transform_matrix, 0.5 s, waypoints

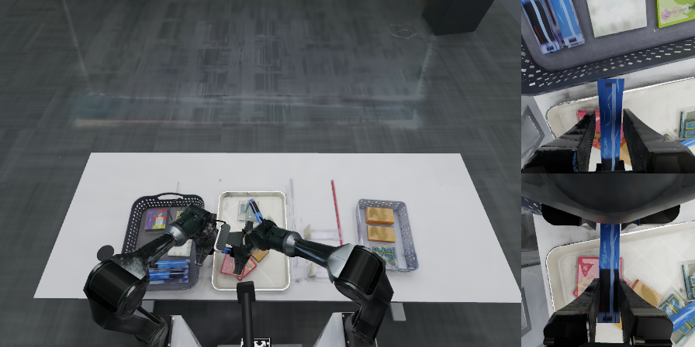R 214 68 103, 10 41 -91, 98 -22 1, 19. L 232 151 102, 0 -1 -100, 98 -21 0, 30. Camera -84 -18 1031, 54 0 -84, -1 -100 -1
right matrix: 0.196 0.975 0.101 0.214 0.886 -0.220 0.408 0.068 0.420 0.010 -0.907 0.103; gripper: 0.019
left matrix: 0.210 0.978 -0.002 0.232 0.978 -0.210 -0.006 0.151 -0.006 0.000 -1.000 0.102; gripper: 0.030

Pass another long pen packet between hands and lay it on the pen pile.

right gripper: 0.007
left matrix: 0.210 0.978 0.001 0.232 0.978 -0.210 -0.004 0.150 -0.004 0.001 -1.000 0.100; gripper: 0.027
